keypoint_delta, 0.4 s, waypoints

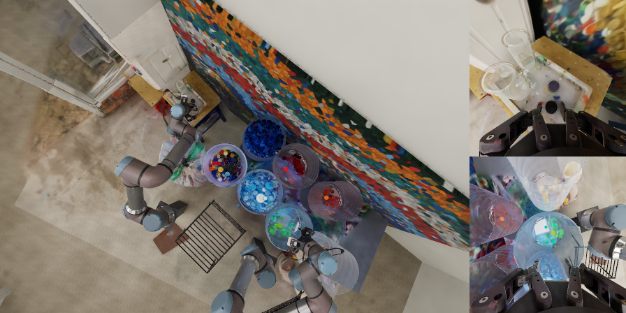R 325 1169 -310, -13 98 12, -69 0 -72, 57. L -331 1519 497, 4 93 36, 99 0 -12, 43. Camera 1569, 0 100 9, 100 0 0

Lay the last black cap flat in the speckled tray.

R499500500498499496505500502 L500462501501500500501501500
